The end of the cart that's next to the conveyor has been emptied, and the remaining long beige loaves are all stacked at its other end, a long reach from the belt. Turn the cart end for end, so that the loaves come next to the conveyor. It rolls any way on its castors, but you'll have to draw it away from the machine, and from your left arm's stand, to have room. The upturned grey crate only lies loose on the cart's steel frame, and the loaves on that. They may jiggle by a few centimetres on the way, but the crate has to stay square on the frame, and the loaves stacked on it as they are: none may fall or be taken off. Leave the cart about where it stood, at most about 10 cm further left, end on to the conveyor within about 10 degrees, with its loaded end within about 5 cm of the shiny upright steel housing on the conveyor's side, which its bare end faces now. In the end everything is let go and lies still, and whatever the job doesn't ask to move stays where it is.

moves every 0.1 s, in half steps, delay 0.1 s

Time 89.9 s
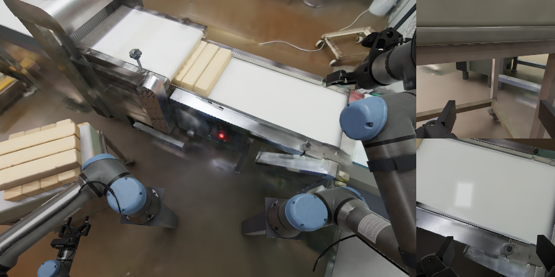C563 R611626365504587549600501491088 L323806282494521598600496507088

L329570420483488496500
L324558427486486498500
L323544435488488500500
L326530447488488500500
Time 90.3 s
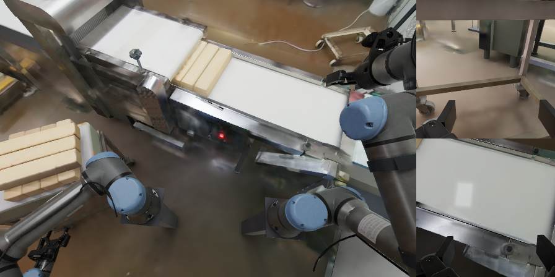C563 R611626365504587549600501491088 L295818269488530595599495514088

L332516458490488501500
L344504470492486501500
L358492480494488503500
L375484488496490503500
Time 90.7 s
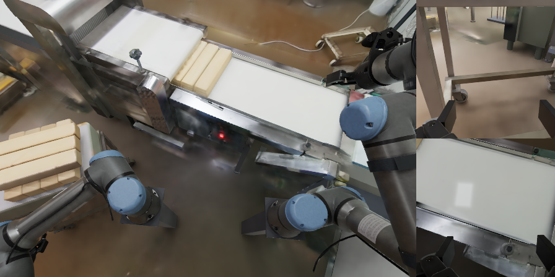C563 R611626365504587549600501491088 L260821260480537591597497523088

L394480495498492502500
L417480500498494502500
L442484502
L464490503500498502500
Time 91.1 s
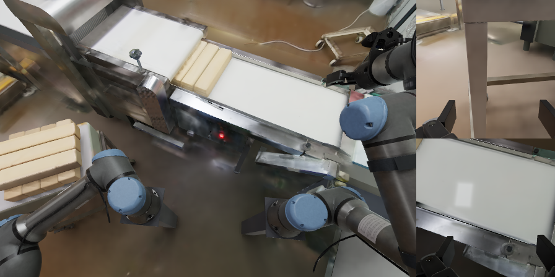C563 R611626365504587549600501491088 L242818259475538589596499528088

L486496502
hold
hold
hold
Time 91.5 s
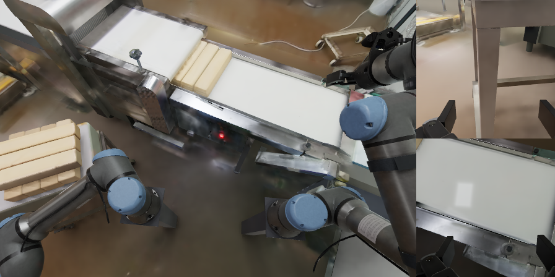C563 R611626365504587549600501491088 L239817260474538589596500528088

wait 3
L495500505500500500494
L492502513500498500494
L491504520500498500494
L495508523
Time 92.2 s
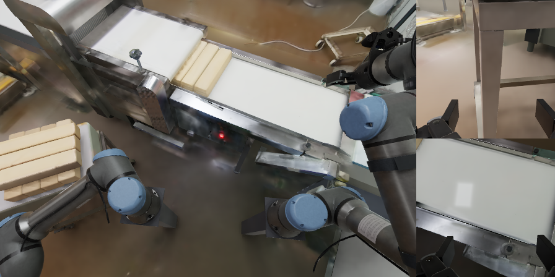C563 R611626365504587549600501491088 L238817260473538589596500529083

L493504521
L493506523
L493508523
L493508523
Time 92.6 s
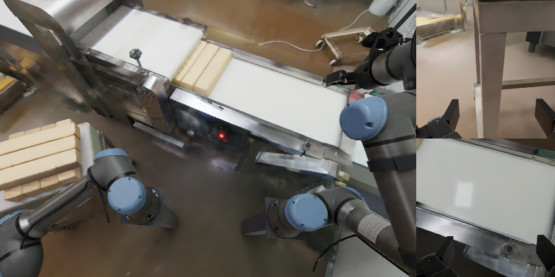C563 R611626365504587549600501491088 L237817264473538588596500529082

L495508521
L495508521500498500494
L495510523500498500494
L495508523500498500494
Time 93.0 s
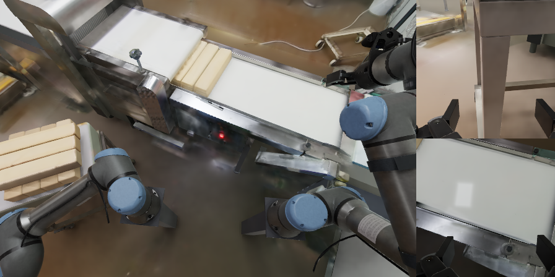C563 R611626365504587549600501491088 L235818268472538588595500530080

L493504521
L495508523
L493506523
L493508523
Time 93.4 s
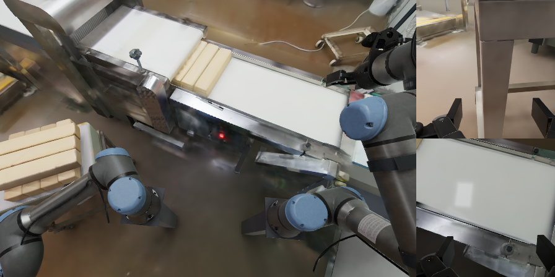C563 R611626365504587549600501491088 L234819272472538588595501530076

L493508521
L495508521
L495508521500498498494
L495508521500498498494
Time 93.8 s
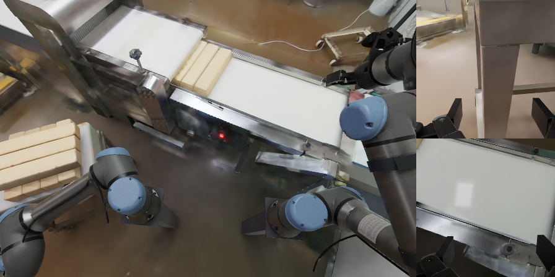C563 R611626365504587549600501491088 L232820275472538588595501530076

L495508523500498498494
L495508523
L493508523
L493510523
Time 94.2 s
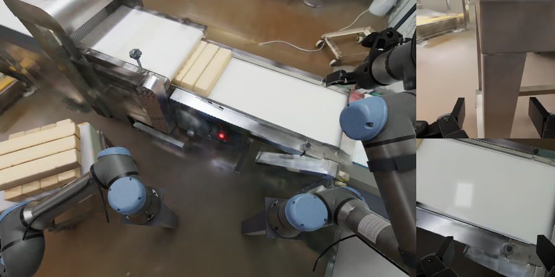C563 R611626365504587549600501491088 L231820279471539588595500531070

L493508521
L495508523
L495508521
L499506518500500500482
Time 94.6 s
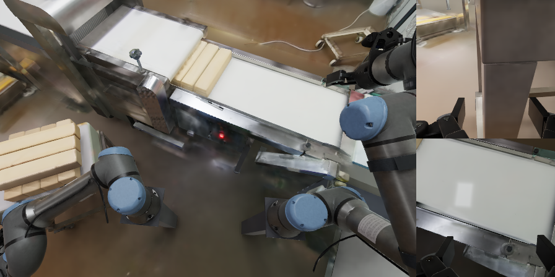C563 R611626365504587549600501491088 L229821282471539588595500531070

L502504516500500500482
L504504516500500500483
L502500514
L502500514
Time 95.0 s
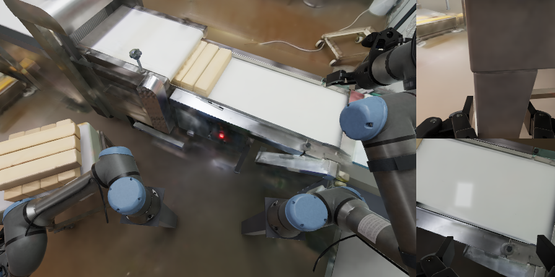C563 R611626365504587549600501491088 L230822285471539588595500531053

L504500514
L506500513
L508502513
L500500500
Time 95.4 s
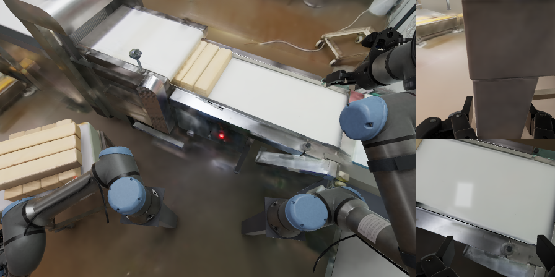C563 R611626365504587549600501491088 L230822286470539587595501532053

L500500500
L485500492
L489500496
L496504499
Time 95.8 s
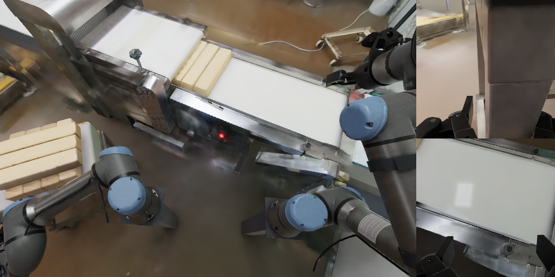C563 R611626365504587549600501491088 L228821285471539588595500531053

hold
L494502499
L507504503
L513506504500502500500
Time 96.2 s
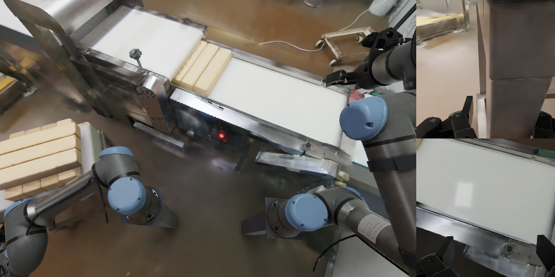C563 R611626365504587549600501491088 L228821285471539587595500531053

L515504504502504500500
L512500502502506502500
L512500500
L514502500500504500500
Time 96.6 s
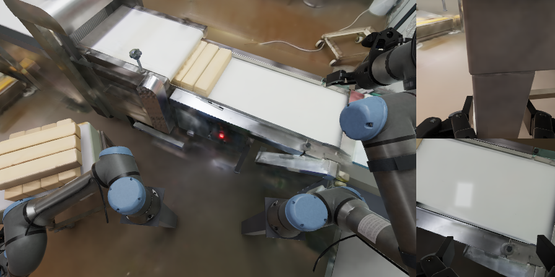C563 R611626365504587549600501491088 L230822286473538589596500529053

L516504502500504500500
L500500500500500500500
L500500500
L479498497
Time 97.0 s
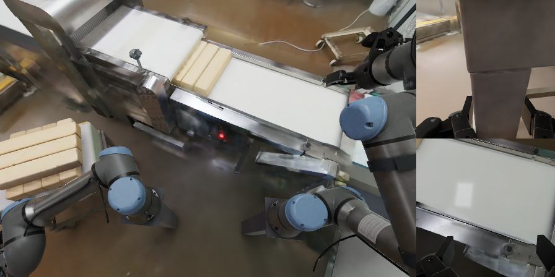C563 R611626365504587549600501491088 L231821286473538589596501528053

L492504501
L496504503
L500502502
L500502502
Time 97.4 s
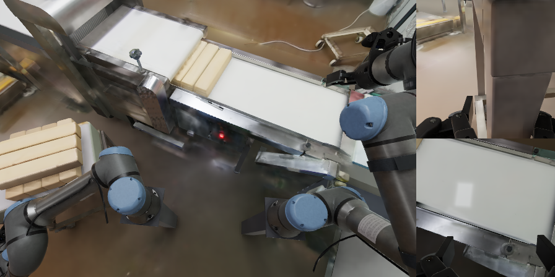C563 R611626365504587549600501491088 L229821285473538589596501529053

L507504503502502498500
L511504504
L515504506502504498500
L517504504
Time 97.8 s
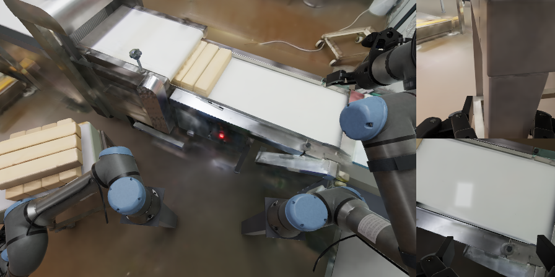C563 R611626365504587549600501491088 L230821285474537589596500528053

L512502502500504500500
L512502500500504500500
L514502502
L517504504502504500500
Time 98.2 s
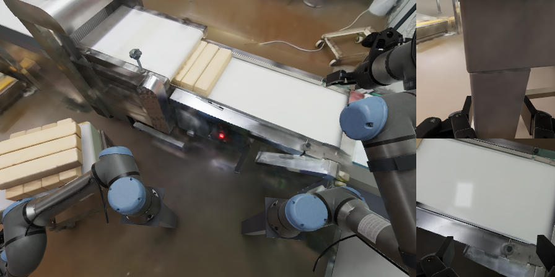C563 R611626365504587549600501491088 L232821286476537590597500526053

L517504506502506500500
L517506506502506500500
L521508507500506500500
L524510509
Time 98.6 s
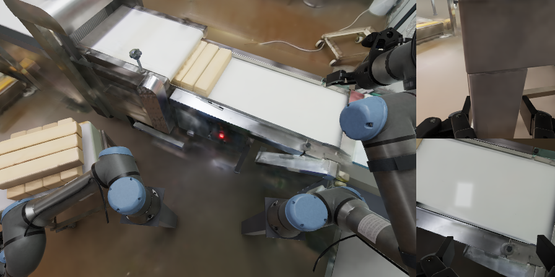C563 R611626365504587549600501491088 L235821286478536591597500523054

L527508506502506498500
L527506504502506498500
L527506502502508498500
L527506502502508500500
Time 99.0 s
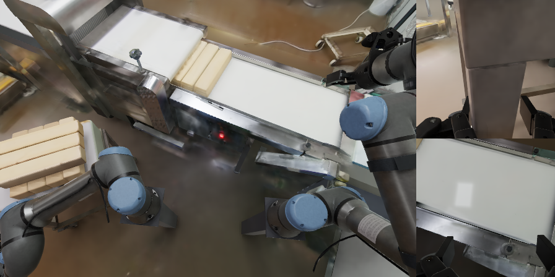C563 R611626365504587549600501491088 L238821287481535592598500520054

L527506502502508500500
L529506504504506499500
L529506504502506498500
L531506504502508498500
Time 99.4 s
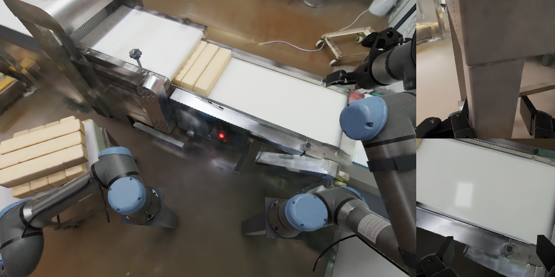C563 R611626365504587549600501491088 L242821287485534593599501516054

L529506502502508498500
L529506502504508499500
L527506502504506499500
L521506503
